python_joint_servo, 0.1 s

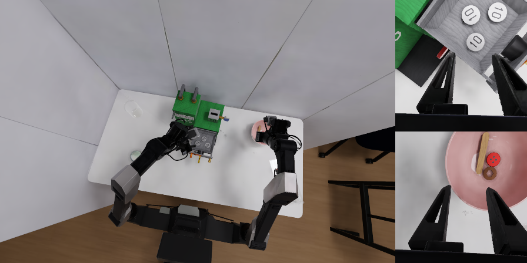R joints 3 134 -136 63 0 -2, 500 -312 137, 43 2 -90, 6 -100 1, 37. L joints -32 125 -120 50 -13 20, 399 39 173, 32 -48 -82, -83 -56 0, 44. Camera 235 -16 952, 27 4 -96, 16 -99 0
right.servo_j([0.044, 2.347, -2.369, 1.098, 0.004, -0.028])
right.gripper.move(0.037)
left.servo_j([-0.551, 2.182, -2.087, 0.877, -0.227, 0.353])
left.gripper.move(0.044)

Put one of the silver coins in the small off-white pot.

right.servo_j([0.101, 2.265, -2.279, 1.056, 0.002, -0.035])
left.servo_j([-0.575, 2.225, -2.134, 0.884, -0.234, 0.364])
left.gripper.move(0.042)
